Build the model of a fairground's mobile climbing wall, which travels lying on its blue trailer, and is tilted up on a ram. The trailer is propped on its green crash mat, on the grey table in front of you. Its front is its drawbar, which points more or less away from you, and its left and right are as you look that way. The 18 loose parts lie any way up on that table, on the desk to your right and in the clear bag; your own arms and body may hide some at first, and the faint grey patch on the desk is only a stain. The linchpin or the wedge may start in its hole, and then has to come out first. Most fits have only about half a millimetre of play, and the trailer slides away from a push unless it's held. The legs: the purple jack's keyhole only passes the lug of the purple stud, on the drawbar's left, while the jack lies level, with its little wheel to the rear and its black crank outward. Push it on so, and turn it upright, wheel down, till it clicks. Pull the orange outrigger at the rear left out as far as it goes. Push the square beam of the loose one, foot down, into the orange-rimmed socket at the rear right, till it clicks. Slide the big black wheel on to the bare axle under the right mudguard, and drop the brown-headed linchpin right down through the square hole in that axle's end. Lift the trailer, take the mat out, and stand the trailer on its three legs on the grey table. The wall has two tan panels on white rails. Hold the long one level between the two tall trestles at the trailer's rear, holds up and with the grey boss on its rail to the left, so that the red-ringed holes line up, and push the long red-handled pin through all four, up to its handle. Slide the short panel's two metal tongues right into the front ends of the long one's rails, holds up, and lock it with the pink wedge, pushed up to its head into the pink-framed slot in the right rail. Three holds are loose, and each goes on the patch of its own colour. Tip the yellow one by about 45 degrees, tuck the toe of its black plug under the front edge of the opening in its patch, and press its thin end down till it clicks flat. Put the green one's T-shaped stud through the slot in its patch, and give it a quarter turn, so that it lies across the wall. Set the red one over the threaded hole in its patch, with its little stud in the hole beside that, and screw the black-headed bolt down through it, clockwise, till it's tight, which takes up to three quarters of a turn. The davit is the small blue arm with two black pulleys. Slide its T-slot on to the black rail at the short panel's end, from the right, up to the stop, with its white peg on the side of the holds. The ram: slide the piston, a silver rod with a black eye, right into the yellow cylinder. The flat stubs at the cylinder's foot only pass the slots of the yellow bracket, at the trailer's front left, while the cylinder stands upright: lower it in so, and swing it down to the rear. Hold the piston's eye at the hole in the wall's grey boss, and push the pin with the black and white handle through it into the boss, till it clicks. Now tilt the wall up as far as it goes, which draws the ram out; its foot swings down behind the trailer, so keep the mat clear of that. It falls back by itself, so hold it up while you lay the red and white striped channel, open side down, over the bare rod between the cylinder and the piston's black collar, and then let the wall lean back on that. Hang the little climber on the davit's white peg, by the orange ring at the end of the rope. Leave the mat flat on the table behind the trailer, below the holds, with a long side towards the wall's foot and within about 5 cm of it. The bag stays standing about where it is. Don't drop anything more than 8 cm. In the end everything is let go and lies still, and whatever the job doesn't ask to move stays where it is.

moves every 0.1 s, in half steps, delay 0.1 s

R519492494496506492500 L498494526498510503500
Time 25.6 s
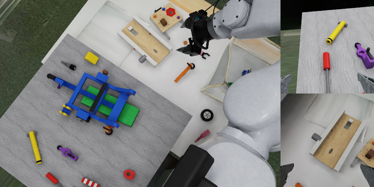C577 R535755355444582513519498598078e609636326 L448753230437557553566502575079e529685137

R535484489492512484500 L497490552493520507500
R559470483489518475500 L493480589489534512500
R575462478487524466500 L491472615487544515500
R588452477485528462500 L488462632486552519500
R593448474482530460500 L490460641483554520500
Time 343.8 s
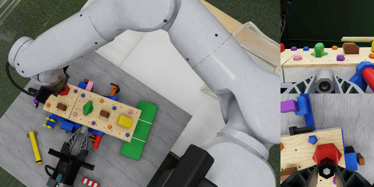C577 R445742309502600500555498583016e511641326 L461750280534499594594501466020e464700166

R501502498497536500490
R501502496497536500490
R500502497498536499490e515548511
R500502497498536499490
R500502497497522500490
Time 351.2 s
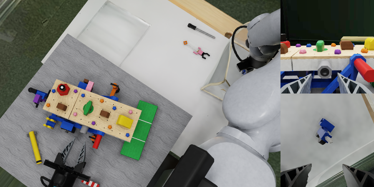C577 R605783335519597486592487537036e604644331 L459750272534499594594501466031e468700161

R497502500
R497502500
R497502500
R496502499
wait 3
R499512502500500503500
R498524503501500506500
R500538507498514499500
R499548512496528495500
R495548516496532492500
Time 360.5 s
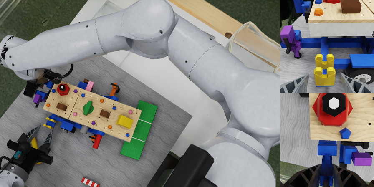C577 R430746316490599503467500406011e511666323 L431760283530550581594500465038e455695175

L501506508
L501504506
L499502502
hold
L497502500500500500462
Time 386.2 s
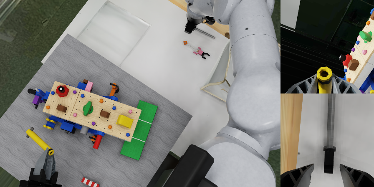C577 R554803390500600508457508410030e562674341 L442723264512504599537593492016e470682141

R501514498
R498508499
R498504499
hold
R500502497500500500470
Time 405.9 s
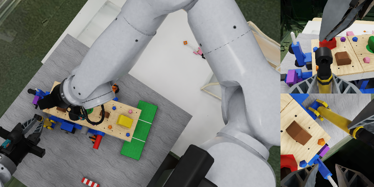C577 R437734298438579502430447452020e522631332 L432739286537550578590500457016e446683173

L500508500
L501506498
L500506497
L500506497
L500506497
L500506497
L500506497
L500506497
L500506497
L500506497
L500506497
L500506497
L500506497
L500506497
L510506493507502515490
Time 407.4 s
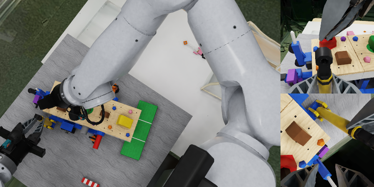C577 R437734298438579502430447452020e522631332 L432739286538550578590500457016e447683172

L518504488514504528490
L525506483515502531490
L525508483512500531490
L526510484512500531490
L526512484511500533490
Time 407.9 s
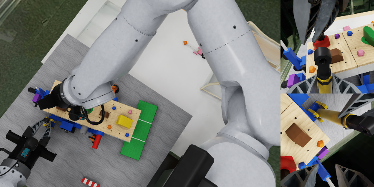C577 R437734298438579502430447452020e522631332 L437740285526548584586528457016e450682164

L526514484511500533490
L523514485512500531490
L523516485511500530490
L522518486509500531490
L522520486511500533490
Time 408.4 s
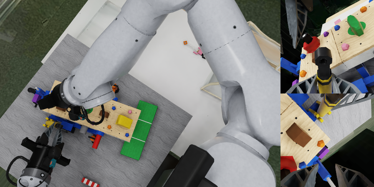C577 R437734298438579502430447452020e522631332 L442743282512543589572558462016e454681157

L521520488512500531490
L521522488511500530490
L520522490509500531490
L519524491509498531490
L517524493512498531490e524526495
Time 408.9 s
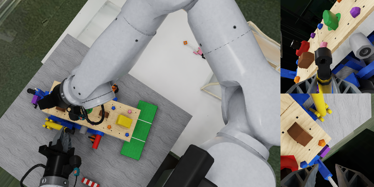C577 R437734298438579502430447452020e522631332 L447748280498534594547583471016e458684154

L512516494505500516490e518518496
L510514497505500514490
L508514499508500520490
L508516499507498517490
L506508499503500510490
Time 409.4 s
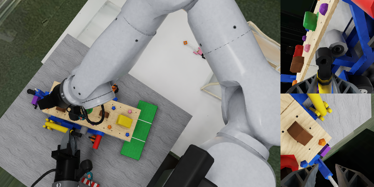C577 R437734298438579502430447452020e522631332 L449752279493527596532592476016e461688154

L506508499504500508490
L506510499505500511490
L506510499505500514490
L506510499505500514490
L506510499505500511490
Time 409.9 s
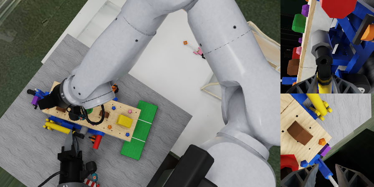C577 R437734298438579502430447452020e522631332 L450754279490522597521596480016e462690155

L503506500
hold
hold
hold
L502500501500500500514
L502500501500500500509
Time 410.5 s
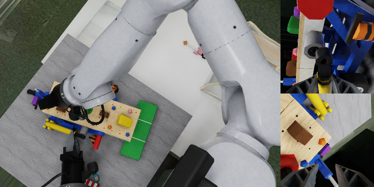C577 R437734298438579502430447452020e522631332 L450755279489520597518597482017e463691155

L502500501500500500506
hold
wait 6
L501494486
L502492470
L507490453502508504500
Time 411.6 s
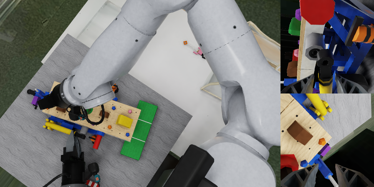C577 R437734298438579502430447452020e522631332 L451754276489520597518597482025e463689154

L513484445504516508500
L516482450507532517500
L524478460510546524500
L513480465511548530500
L512480467514548532500
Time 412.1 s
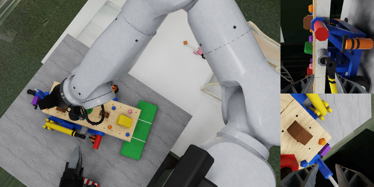C577 R437734298438579502430447452020e522631332 L457749267515513598499599487025e461684151

L513484468515548533500
L515488469514548535500
L517494473513546537500
L516498475513546539500
L516498475515546541504
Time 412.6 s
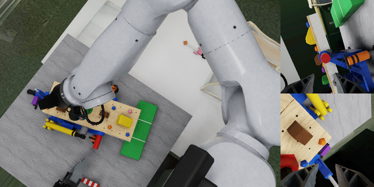C577 R437734298438579502430447452020e522631332 L463746258554512583465593509025e455682155

L516498475515546541500
L519498474515546541500
L519498474518546540500
L520496475517546542500
L520496475515546541500
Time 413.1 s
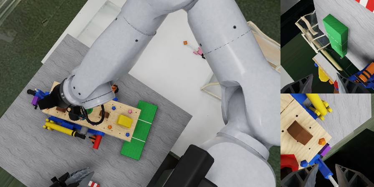C577 R437734298438579502430447452020e522631332 L469747250578531554442569545028e450679160

L520494472517546542500
L521496471516544543500
L523496472516544543500
L521496471516544543500
L521496471514544545500
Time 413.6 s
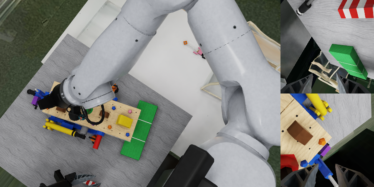C577 R437734298438579502430447452020e522631332 L475747242577557527447536576028e448673159

L524498470514544545500
L526504472514544542505
L525512469512544541505
L527526470511544543500
L529534469508544543500
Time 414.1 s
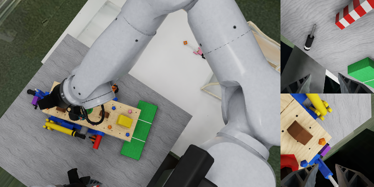C577 R437734298438579502430447452020e522631332 L479750235557582509470511595032e446667158

L531536468505540538500
L521534468505540538500
L506534467503534537500e438368633
L498530459500532534500e455386633
L490516463496520522500e480432582
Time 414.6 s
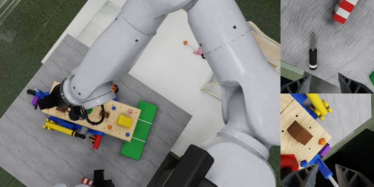C577 R437734298438579502430447452020e522631332 L486759231530595502500498600033e437650173

L494504481495506506500
L497500498
hold
hold
hold
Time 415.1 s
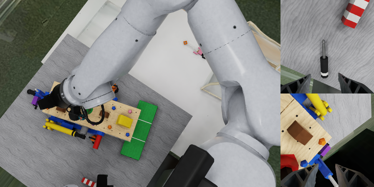C577 R437734298438579502430447452020e522631332 L485760228527596499503500600033e435643182

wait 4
L501510498
L501520498
L504532498e494502545
L507540497500500503500e493504557
L505540494
L509538494
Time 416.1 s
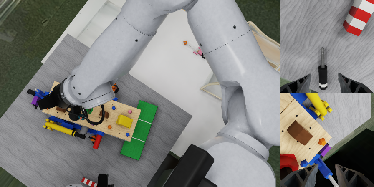C577 R437734298438579502430447452020e522631332 L485766229526597500502500600033e434645189

L508528496e499506546
L508520499e500494552
L502512497
L501506498
Le502490524
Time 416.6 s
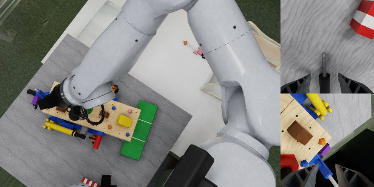C577 R437734298438579502430447452020e522631332 L487772228526597499502500600033e434646197

Le502490524
L498502499500500500467
L500502500500500500467
L500500500500500500481
L501500498500500500489
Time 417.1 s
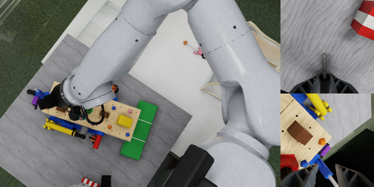C577 R437734298438579502430447452020e523631333 L487772228526597499502500600012e434645200

L501500498500500500489
L500500500500500500489
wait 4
R515500503494492501500 L501484498
R529500508490484500500 L500468500
R552500523484474498491 L500448503497492498490e507442507
R566498528478466499491 L499436504492486497490e511432505
R577498541476464500492 L494436508481470499490
